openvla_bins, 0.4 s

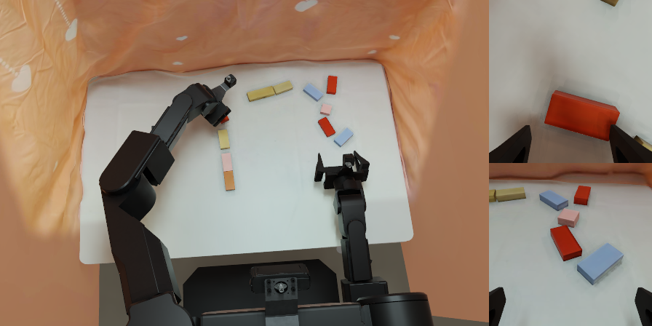R 266 -20 1201, -6 -77 63, 100 -7 0, 99. L -86 -161 1265, 19 5 98, 68 71 -17, 60. Camera 1198, -1 -30 -95

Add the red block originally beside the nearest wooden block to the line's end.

128 128 128 128 128 128 253 128 127 125 141 115 75 129
